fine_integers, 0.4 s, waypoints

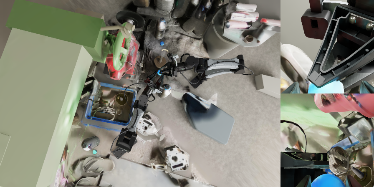R 210 -114 345, 52 85 -8, 59 -42 -69, 29. L 201 -91 338, 24 -93 27, -79 -35 -50, 51. Camera 70 182 1502, 10 -9 -99, -66 -75 0
21047,-11389,34537,-17422,-2330,-10161,2873,20092,-9081,33831,9497,-12896,19599,5127

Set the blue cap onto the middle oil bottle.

18183,-10848,33537,-18494,-7338,-9647,1810,20228,-9157,33465,9656,-13000,19519,5182
